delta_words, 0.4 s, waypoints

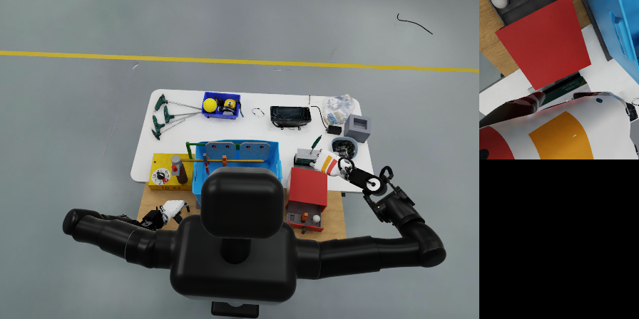R 332 1014 543, -9 98 18, -83 -18 53, 33, tips -41 125 185, -43 178 203, -47 126 145, -65 132 133, -87 137 128. L -207 1233 424, 62 78 -6, 3 5 100, 34, tips 36 103 197, 39 173 208, 41 119 149, 61 124 139, 84 127 136. Camera 1284, 1 87 50, 100 -2 0

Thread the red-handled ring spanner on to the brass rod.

R right 1 tipaway 0 open 8t500500500i500500500l500500500 L right 48 down 39 near 17 tipaway 3 cw 2 tipleft 4 open 6t500501500i500500500
